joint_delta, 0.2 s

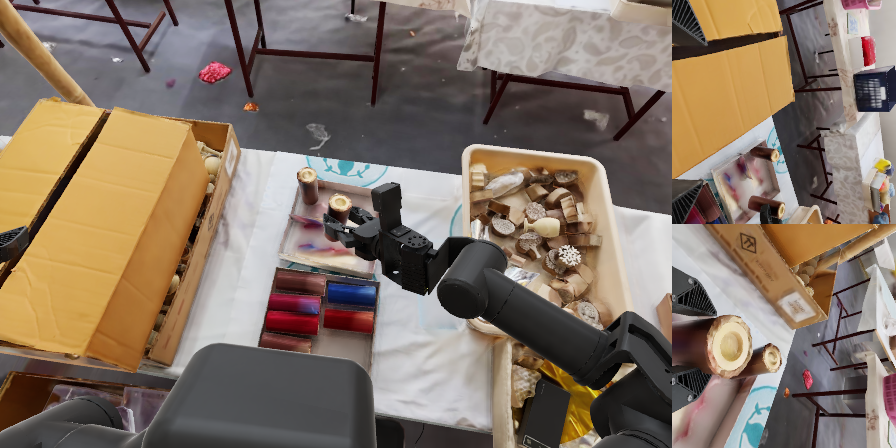R joints -58 -51 76 -116 -87 22 -20, 488 23 174, 52 68 -52, 68 -69 -23, 44. L joints 64 49 120 -135 84 76 -42, 266 435 446, 75 -32 -58, -39 -92 1, 108. Camera 99 -52 923, 44 9 -89, 20 -98 0

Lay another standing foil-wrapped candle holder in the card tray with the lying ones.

R524465493436448485436483
